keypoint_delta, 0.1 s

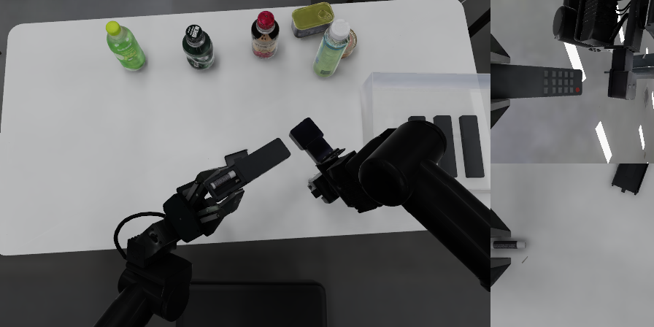R 154 798 119, -9 99 12, 78 0 63, 22. L -39 573 82, 68 -57 46, -56 0 83, 38. Camera 853, -2 98 20, 100 2 0

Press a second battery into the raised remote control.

R499524497497501496503501502 L500500500509500487491500513
